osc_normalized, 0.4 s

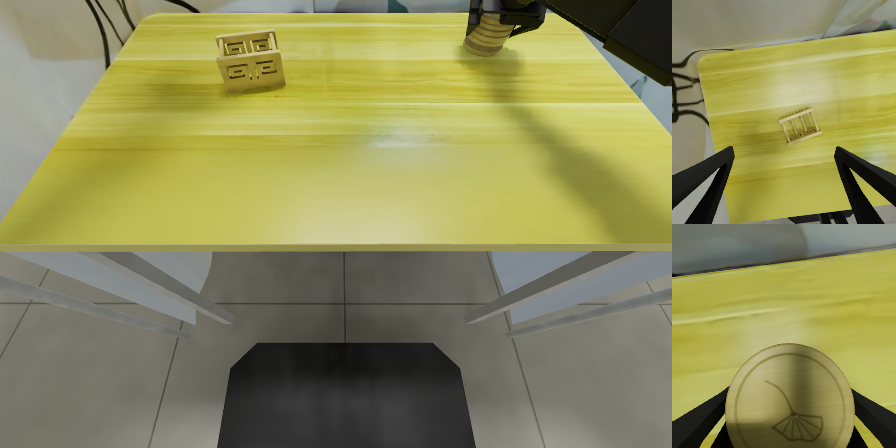R 819 -281 32, 51 -8 -86, -14 -99 1, 76. L 741 221 272, 31 -5 -95, -13 -99 1, 99. Base. Camera 217 25 310, 49 0 -87, 0 -100 0

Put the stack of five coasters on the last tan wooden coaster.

[0.014, 0.003, 0.032, -0.001, -0.017, 0.009, -0.95, 0.000, 0.000, 0.000, 0.000, 0.000, 0.000, -0.98, 0.000, 0.000, 0.000]
